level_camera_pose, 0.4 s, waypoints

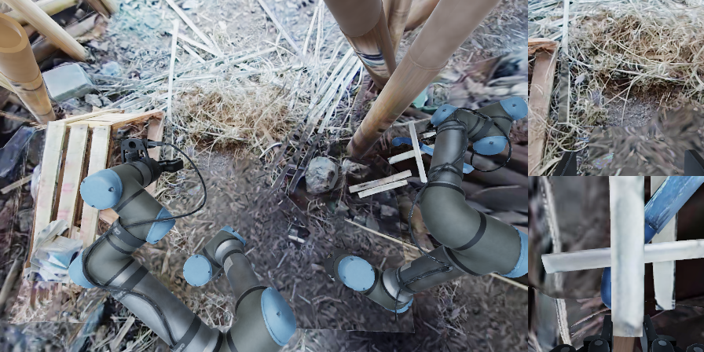R 694 959 428, -28 95 12, 17 17 -97, 25. L -354 699 236, -1 86 51, 100 1 0, 87. Camera 1141, -4 97 25, 100 4 0
R674740357472595512517517403025 L412675309499586551600501500087

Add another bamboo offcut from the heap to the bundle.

R650742329485599507521510403000
